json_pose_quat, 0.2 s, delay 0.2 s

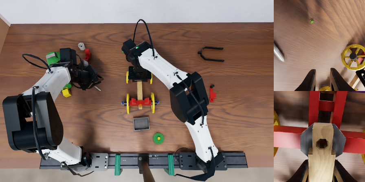R 376 17 53, -3 2 -100, 2 -100 -2, 23. L 369 209 80, 25 -48 -84, 52 -66 54, 17. Camera 56 27 794, 34 0 -94, 0 -100 0
{"right": {"position": [0.376, 0.017, 0.053], "rotation": [0.009, -1.000, -0.012, 0.012], "gripper": 0.023}, "left": {"position": [0.369, 0.209, 0.080], "rotation": [0.280, 0.910, 0.303, 0.046], "gripper": 0.017}}

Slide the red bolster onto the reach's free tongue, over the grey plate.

{"right": {"position": [0.376, 0.016, 0.053], "gripper": 0.007}, "left": {"position": [0.416, 0.252, 0.083], "rotation": [0.196, 0.957, 0.146, 0.153], "gripper": 0.016}}
